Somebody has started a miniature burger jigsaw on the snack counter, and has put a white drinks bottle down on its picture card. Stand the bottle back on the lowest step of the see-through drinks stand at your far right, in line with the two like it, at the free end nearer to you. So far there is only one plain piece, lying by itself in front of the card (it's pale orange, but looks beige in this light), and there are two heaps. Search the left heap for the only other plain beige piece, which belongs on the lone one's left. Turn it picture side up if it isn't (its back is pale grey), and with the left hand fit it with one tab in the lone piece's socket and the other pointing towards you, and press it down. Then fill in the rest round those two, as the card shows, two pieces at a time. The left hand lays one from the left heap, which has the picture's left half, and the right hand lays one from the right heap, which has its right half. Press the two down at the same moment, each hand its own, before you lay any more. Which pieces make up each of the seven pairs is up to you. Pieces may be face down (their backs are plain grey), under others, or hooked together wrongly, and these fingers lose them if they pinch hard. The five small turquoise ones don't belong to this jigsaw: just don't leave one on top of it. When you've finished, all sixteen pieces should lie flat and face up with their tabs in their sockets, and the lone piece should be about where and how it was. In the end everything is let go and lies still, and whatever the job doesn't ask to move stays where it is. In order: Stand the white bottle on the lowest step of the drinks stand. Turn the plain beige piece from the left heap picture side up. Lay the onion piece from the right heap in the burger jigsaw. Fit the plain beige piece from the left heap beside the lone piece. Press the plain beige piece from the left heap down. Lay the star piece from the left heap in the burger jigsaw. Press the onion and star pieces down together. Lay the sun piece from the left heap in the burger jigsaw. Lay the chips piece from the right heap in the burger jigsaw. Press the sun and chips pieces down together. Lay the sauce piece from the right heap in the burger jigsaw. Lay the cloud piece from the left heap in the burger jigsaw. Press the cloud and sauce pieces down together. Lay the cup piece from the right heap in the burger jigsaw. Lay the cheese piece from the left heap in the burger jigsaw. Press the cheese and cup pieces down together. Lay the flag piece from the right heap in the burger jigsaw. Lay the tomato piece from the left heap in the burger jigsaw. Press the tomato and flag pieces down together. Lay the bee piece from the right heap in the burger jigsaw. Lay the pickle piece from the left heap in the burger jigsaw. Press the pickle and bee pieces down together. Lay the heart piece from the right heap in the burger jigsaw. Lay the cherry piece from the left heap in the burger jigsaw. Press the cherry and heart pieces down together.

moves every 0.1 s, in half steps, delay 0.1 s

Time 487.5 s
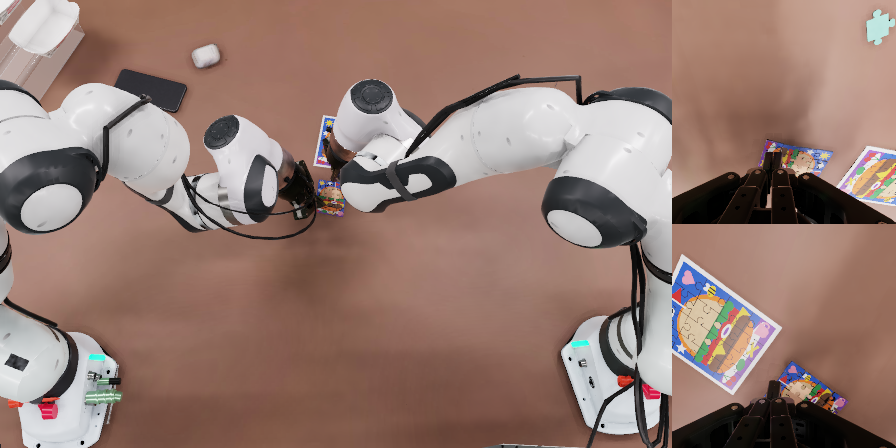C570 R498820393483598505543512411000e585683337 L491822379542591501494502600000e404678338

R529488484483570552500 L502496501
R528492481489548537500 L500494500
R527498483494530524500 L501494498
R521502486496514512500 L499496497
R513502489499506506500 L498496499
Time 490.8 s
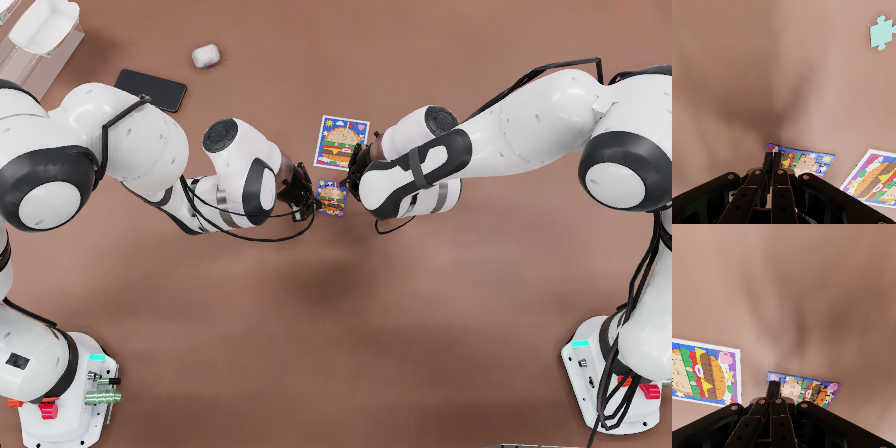C570 R503822390458590508502510401000e595682346 L490823378542591501494501600000e404678338

R499528497497500501500 L503530495498500499500
R499530497 L503532495
R497526501 L505528498
R495522502 L506524501
R493518505 L510522503
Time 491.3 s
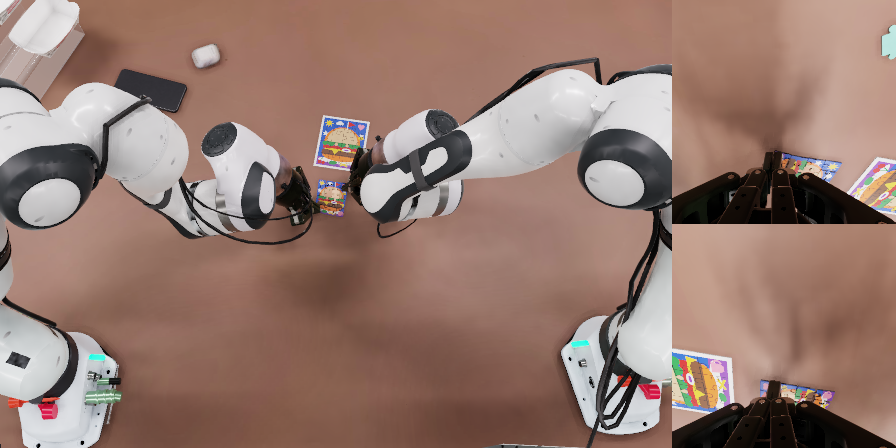C570 R504824389459591507503509400000e595683347 L489824377541591501494502600000e403678339

R492516507 L509520505
R494514508 L509520505
R494512508 L509520505
R493498510 L510506507
R491486513502500501500 L514488512502498496500
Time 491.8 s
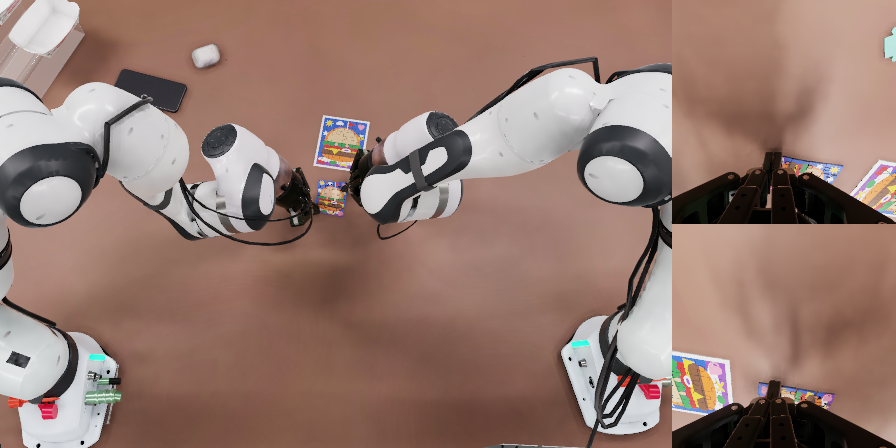C570 R504824389458590508502509400000e595684348 L489825377541591501495501600000e403679340

R488474514 L514474512
R490462515 L511464513
R492456511498500499500 L510458510
R495452504496498500500 L506454506
R498442499492496498500 L504446502
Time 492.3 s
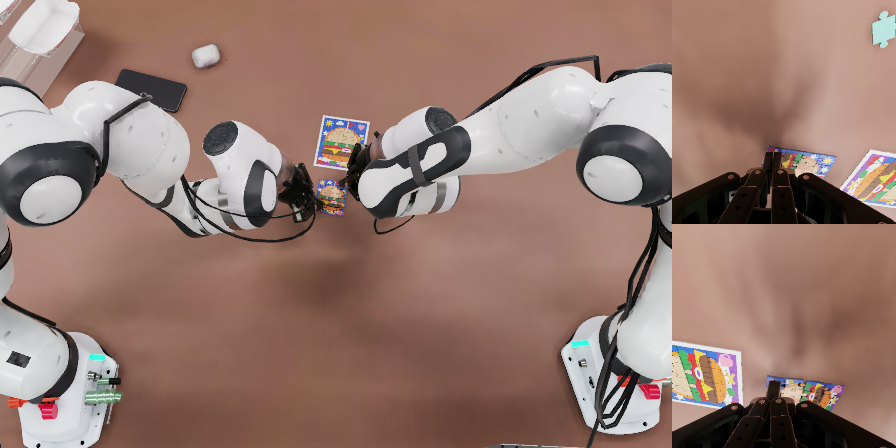C570 R502823391457590508502510401000e596683348 L491823379543590503494500600000e403679340

R500434496490494497500 L500440500
R502428496488494498500 L498434499
R504424497488494498500 L497430496
R505430496488496496500 L497434494
R507438495488496496500 L494440490
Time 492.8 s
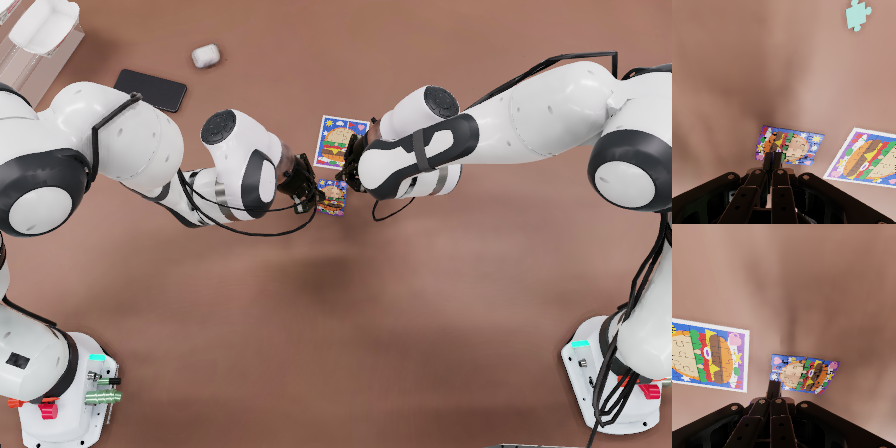C570 R501815392456590501506504400000e598680345 L492816381544590503495499600000e402675336

R510454494491498495500 L490456488
R510466494496500495500 L487470486497496505500
R512474495496502495500 L487480486497496505500
R512480495496502495500 L488484484497498505500
R512480495496502495500 L489482487
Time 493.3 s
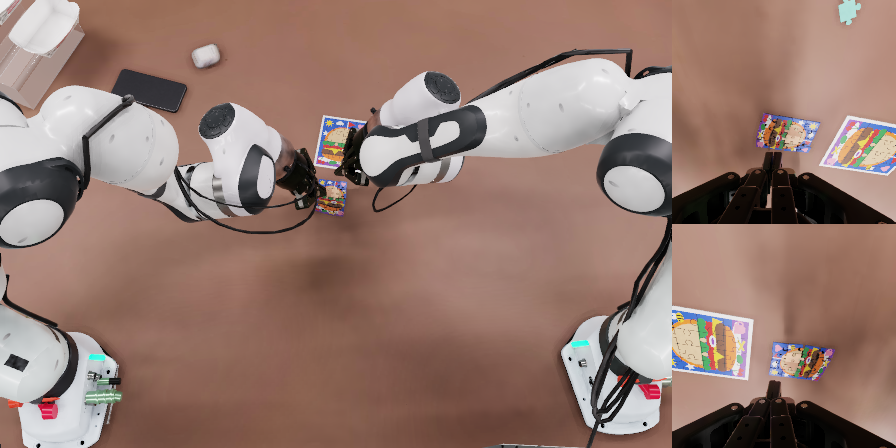C570 R500811392456590498508501400000e599677343 L492812381544590503494499600000e401672332

R512478495497502496500 L490482488
R509478496 L491482491
R507482495 L493484492
R508492493 L494490494
R508500493 L497498496
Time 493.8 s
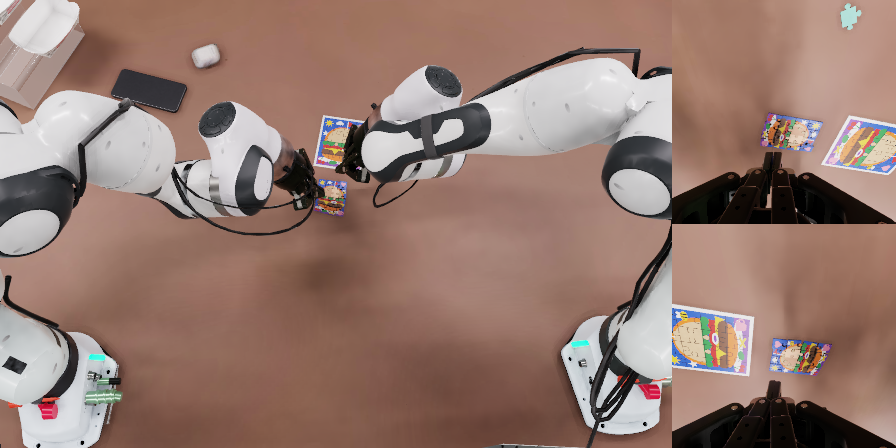C570 R501808392457590497507500400000e600676341 L491809380542591503494500600000e401671329

R508506493
R505508496 L502506501
R502506501 L503506504
R498502504 L504504505
R497500505 L505504503
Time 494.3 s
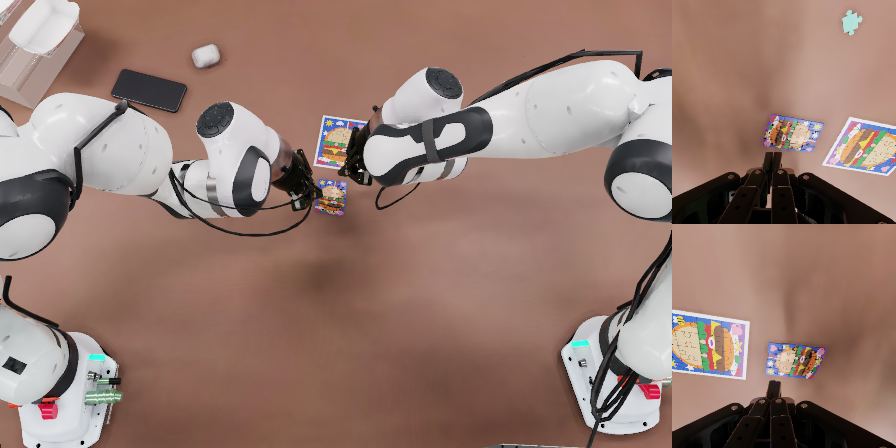C570 R502808391458591496507499400000e601675340 L490809379542591503494500600000e400670328

R495500504 L505504503
R495500504 L505504503
R495500504 L505504503
R496500503 L505504503
L505504503
L505504503
L505504503
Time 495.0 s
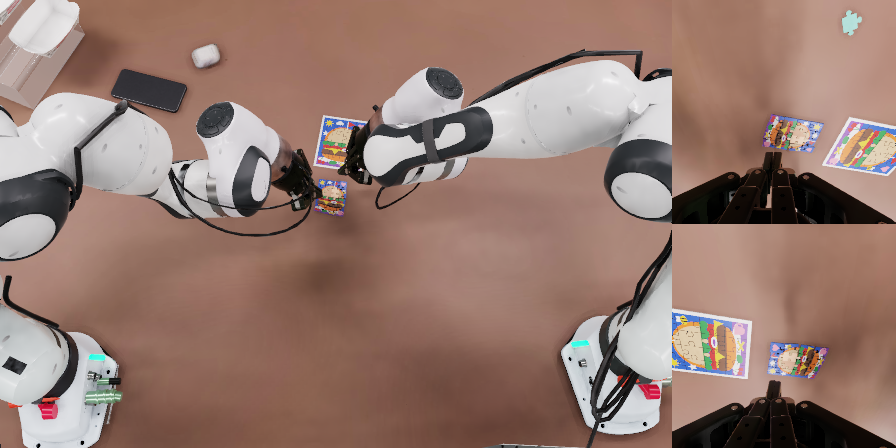C570 R502808391458591497507500400000e601675340 L490809379542591503494500600000e401670328

L505504503
L505502503
L504500502
hold
hold
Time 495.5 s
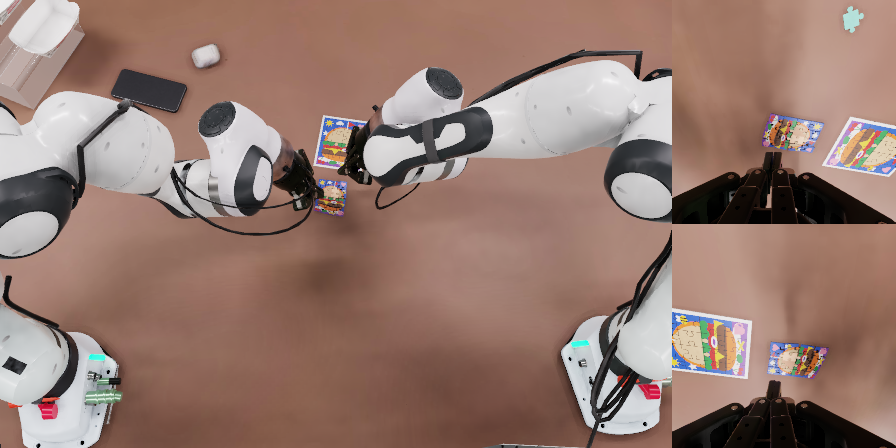C570 R502808391458591497507500400000e600675340 L491810380542591502494501600000e401670329

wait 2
R498508504509504500500 L500508500
R497512505518508500500 L503516499
R499530502518510500500 L503532499
R503546495514508499500 L504542500498500499500
R506544497507506499500 L505536503
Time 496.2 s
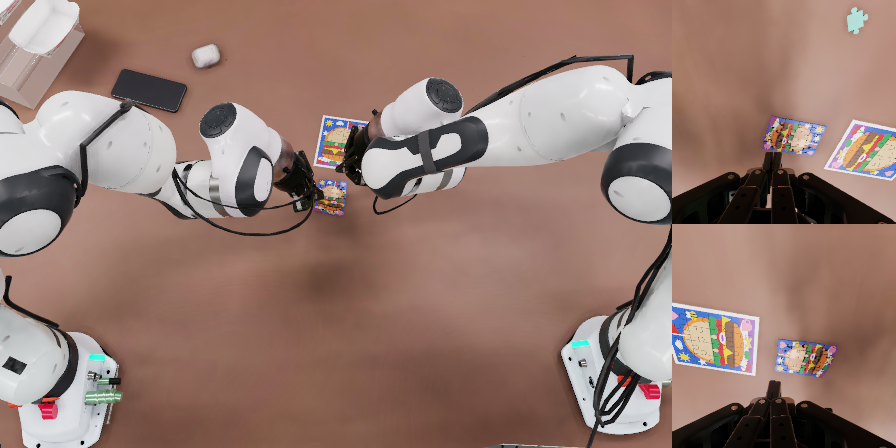C570 R501809392457590506504508400000e599676340 L491812379542591501493501600000e402671330

R506544501 L506536506
R507538504 L504530509
R504534505 L502526508
R501528503 L502524508
R500520504 L501516507
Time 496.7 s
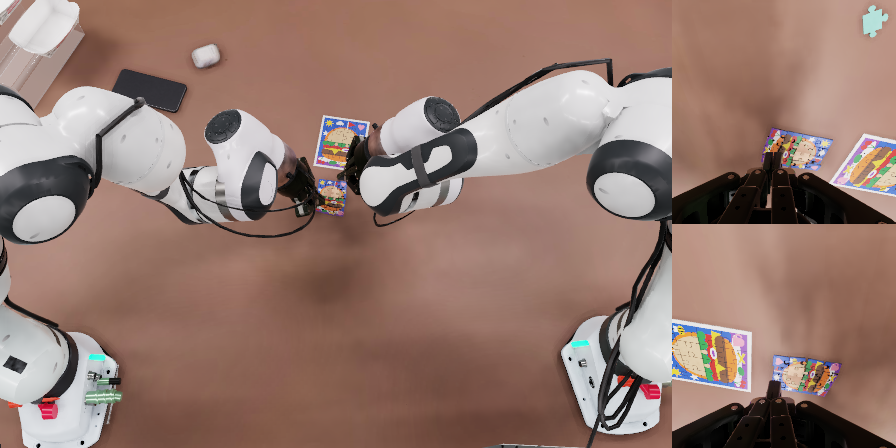C570 R502816392458590509502511401000e596679342 L491818379541591500493503600000e404675334

R498520504 L502514505
R497520505 L502514505
R496522507 L502516505
R496522507 L500516504
R496518507 L500512504
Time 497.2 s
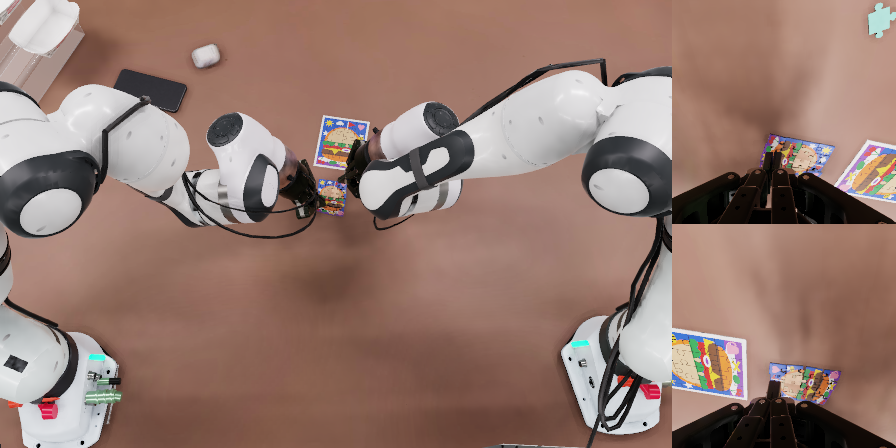C570 R502819391458590509501510401000e595681344 L492821379541591500493503600000e404677337

R495512509 L499508506
R495508509 L499502506
R497506510 L499500506
R498506508 L500500504
R499506506
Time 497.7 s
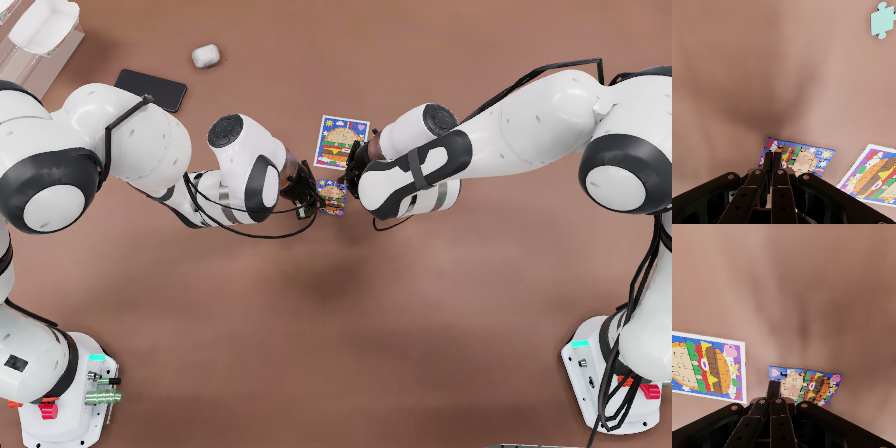C570 R502820391458590509501510401000e595682345 L492822379541591500493503600000e405678338

R498506504
R497504501
hold
hold
hold
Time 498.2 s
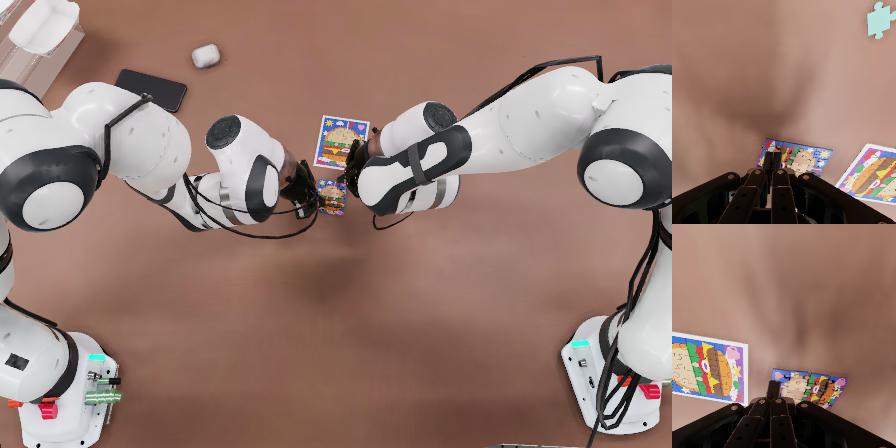C570 R501821392457590508502510401000e595683347 L492822380542591501494502600000e404678338

hold
hold
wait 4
R503502499 L498502499
R503504499 L499506497
R504508497 L497508496
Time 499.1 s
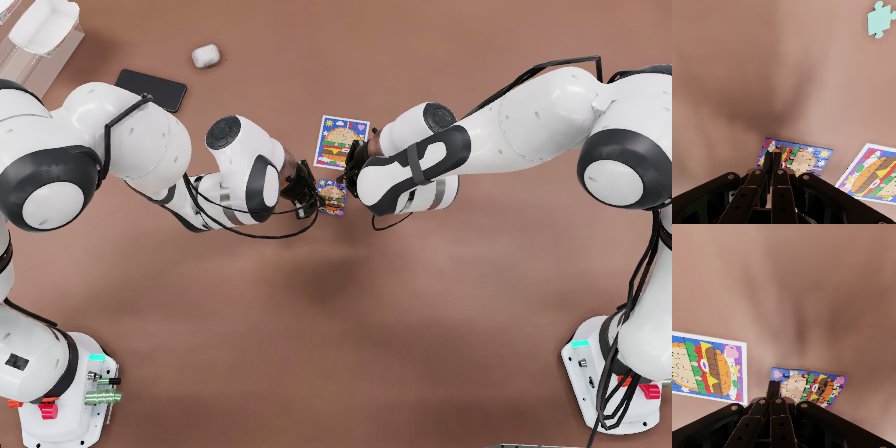C570 R501821392457590509501510401000e595683347 L492822380542591501494502600000e404678339

R504512497 L497510496
R505516496 L497512496
R505518496 L496514498
R506520494 L496514498
R506520494 L496512498
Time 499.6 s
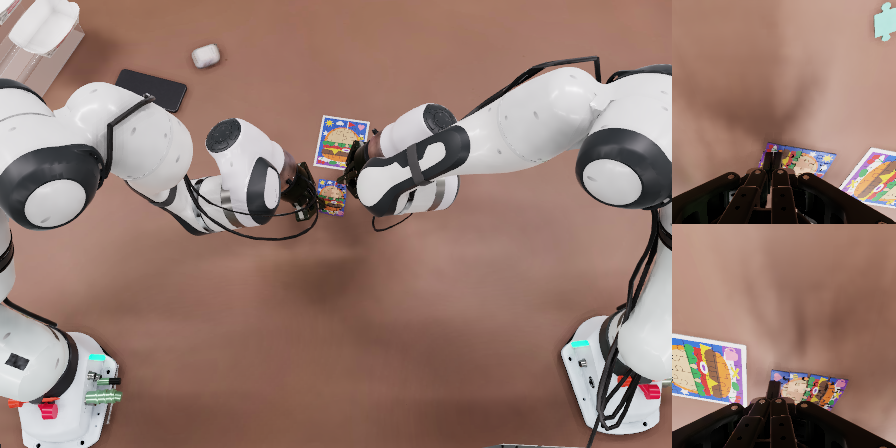C570 R502822392457590509501511401000e595683347 L491824379542591501494501600000e404679339

R507520490498500499500 L494512494
R512518486 L491512491
R516518483496498498500 L489514487497502501500
R518518483 L484516483
R518516483 L484516483
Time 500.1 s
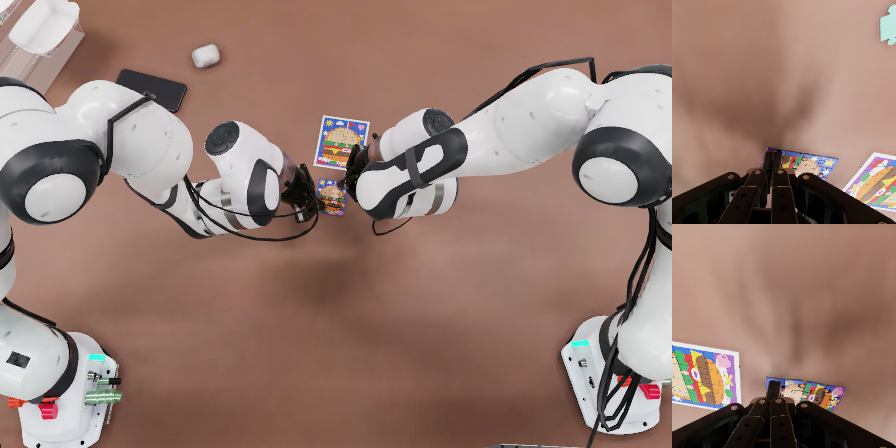C570 R502824391457590509502510401000e594685348 L491825379543590502493501600000e404680341

R517516484 L484516483
R517516484 L483516484
R516514488 L483516484
R516514488 L483516484
R516514488 L485514485
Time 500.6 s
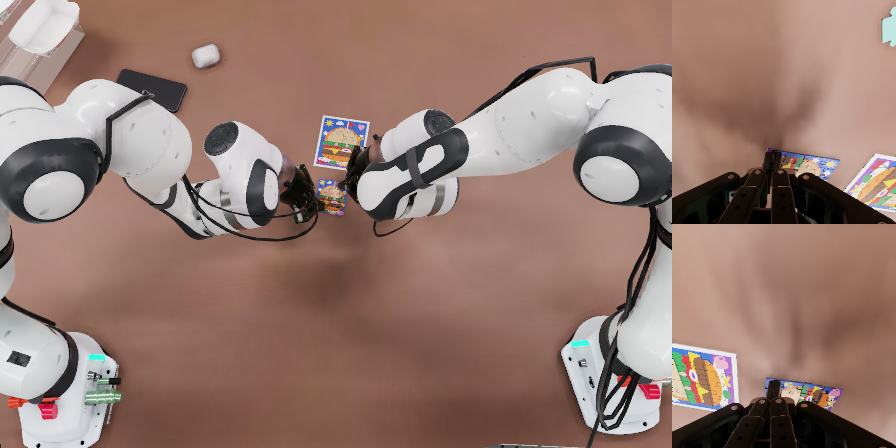C570 R502824390457590508502510401000e595684348 L491825378543590501494502600000e404680342

R515514490 L485514485
R514514491 L486514488
R508500498 L490502493
R503488504501500498500 L495488497501500503500
R498476508 L499476502
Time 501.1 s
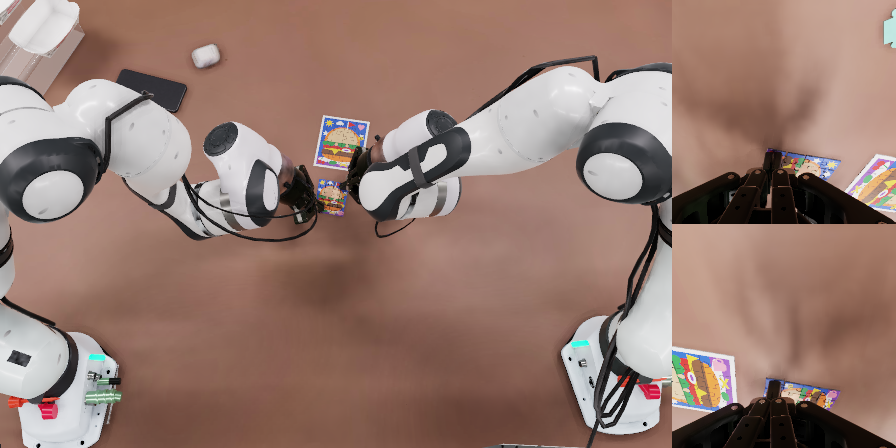C570 R503824390457590508502510400000e596684349 L491825378543590501494502600000e403680341

R493464512 L502464505
R493456512498500499500 L503456506
R493448512496498498500 L503448506
R489434512493498501500 L505436507
R485424515491498500500 L507426508
R483414516490496502500 L506422506502496501500
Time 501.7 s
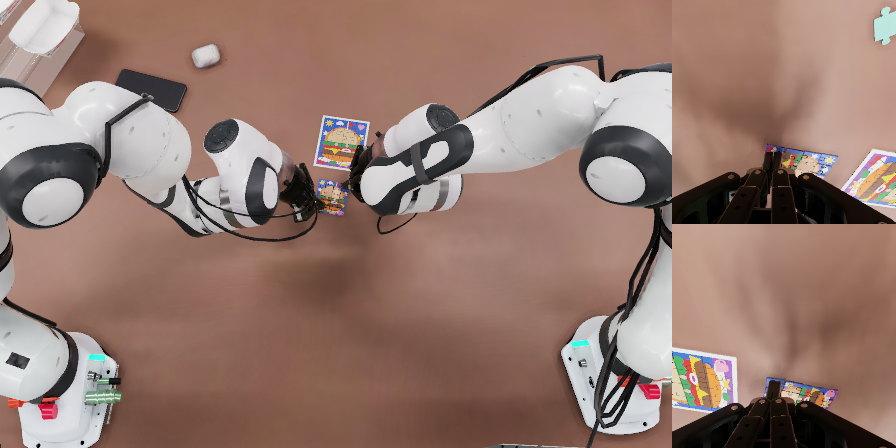C570 R504823390458591505504507400000e596682347 L491823379543590501495501600000e404679339

R483412516490496502500 L504418505
R483416516491498500500 L501424503
R485424515491498500500 L498430499
R486440513 L496442500
R488452514 L494454499
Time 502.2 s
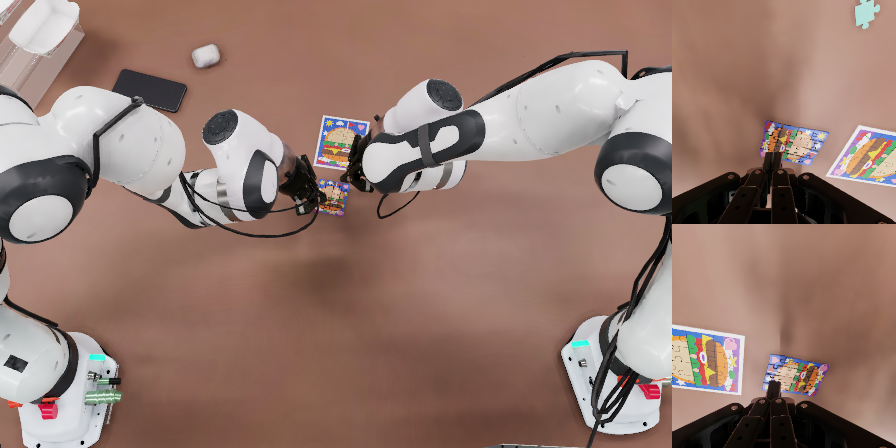C570 R503814390458591497508500400000e599678343 L492815380543590502494501600000e403674334

R489460512 L496462500
R489464512 L496466500
R488464514 L498468499
R488464514 L498466499
R491466513 L500468500
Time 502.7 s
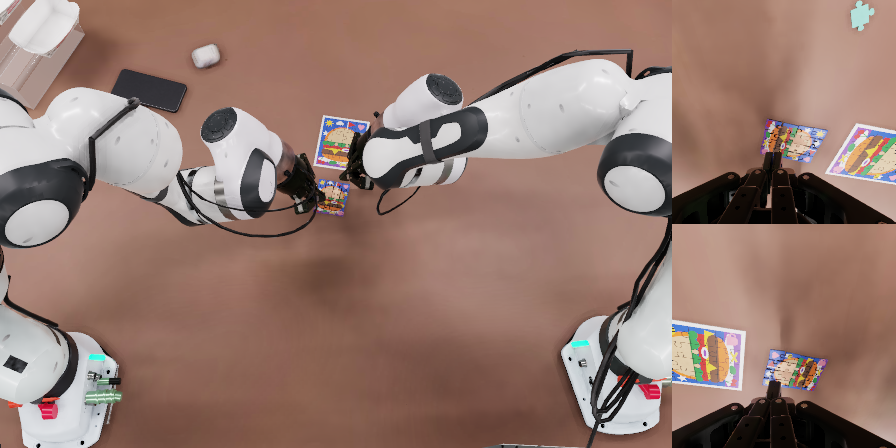C570 R503812390458591496508499400000e600677342 L492814380543590502495501600000e402673332

R494474508 L500472500
R497486501 L498482499
L498494499
R502506496
R503510499 L501508503
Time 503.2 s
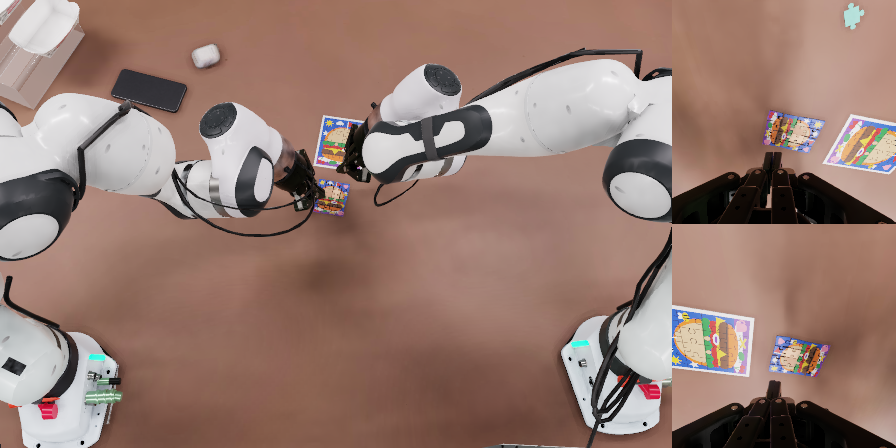C570 R501808392458591497507500400000e600675340 L491809379542591503494500600000e401670328

R504510500 L503508504
R503510499 L504506505
R503508499 L505506503
R500506500 L505506503
R499506502 L505506503
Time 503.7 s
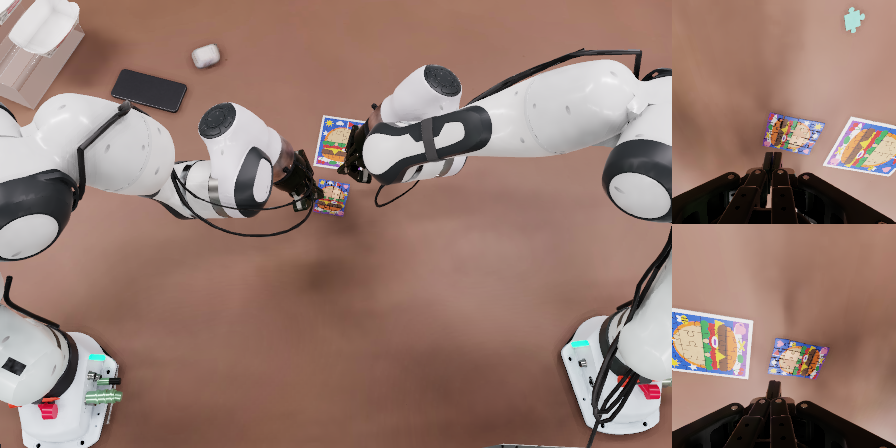C570 R502808392458591496507499400000e600675340 L491809379542591503493500600000e401670328

R497504501 L505506503
R497504501 L505506503
R496502503 L505504503
R496500503 L507502504
R496498503 L506500506
